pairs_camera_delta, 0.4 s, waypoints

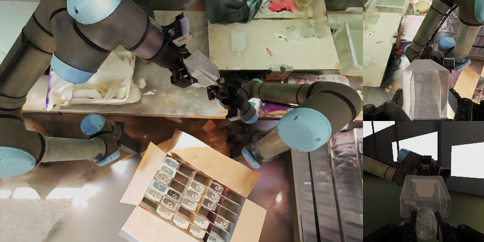R 106 -140 602, -66 -38 -65, 75 -24 -62, 28. L 32 -149 516, 57 12 81, 12 97 -23, 69. Camera 1063, 0 -30 -96

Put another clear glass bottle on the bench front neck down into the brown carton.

R: position x=+0 y=+0 z=+0 rotation rx=+0.0 ry=-0.1 rz=-0.1 grip=-27 | L: position x=+3 y=+0 z=+4 rotation rx=+0.0 ry=-0.1 rz=-0.3 grip=-40
